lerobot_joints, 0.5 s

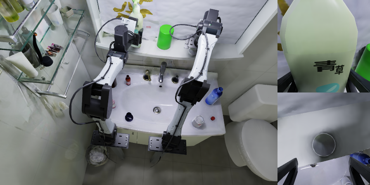R joints -12 122 146 -84 -1 -2, 470 -258 411, 48 -9 -87, -17 -98 1, 84. L joints -7 93 75 11 9 1, 515 74 463, 96 -26 -11, -27 -96 0, 71. Camera -174 -3 1031, 48 3 -88, 10 -100 2
{"right_j1.pos": -12.1, "right_j2.pos": 122.3, "right_j3.pos": 146.0, "right_j4.pos": -84.2, "right_j5.pos": -1.0, "right_j6.pos": -2.1, "right_grip.pos": 85, "left_j1.pos": -6.6, "left_j2.pos": 92.5, "left_j3.pos": 74.5, "left_j4.pos": 11.3, "left_j5.pos": 8.6, "left_j6.pos": 1.1, "left_grip.pos": 72}

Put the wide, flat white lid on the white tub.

{"right_j1.pos": -12.1, "right_j2.pos": 122.3, "right_j3.pos": 145.6, "right_j4.pos": -84.2, "right_j5.pos": -1.0, "right_j6.pos": -2.1, "right_grip.pos": 85, "left_j1.pos": -6.6, "left_j2.pos": 92.2, "left_j3.pos": 74.8, "left_j4.pos": 11.6, "left_j5.pos": 8.6, "left_j6.pos": 1.0, "left_grip.pos": 30}
